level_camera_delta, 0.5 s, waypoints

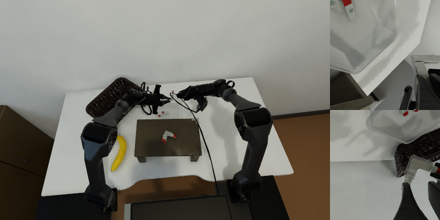R 66 771 565, -77 58 26, -53 -36 -77, 25. L -1 779 539, 76 55 36, 14 -66 73, 9. Camera 924, -1 85 52, 100 2 0

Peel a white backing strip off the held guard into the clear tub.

R496496510472514529501 L498495500512502508491
